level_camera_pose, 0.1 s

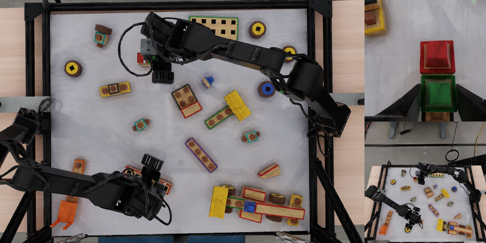R -90 812 200, -51 86 1, 2 0 100, 31. L -90 840 -195, 35 93 -13, 37 -1 93, 31. Camera 858, 0 100 0, 100 0 0
R478703300449586501502500600031 L477710201535593487537499593031

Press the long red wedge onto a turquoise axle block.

R478703300449586501502500600000 L477710201535593487537499593000
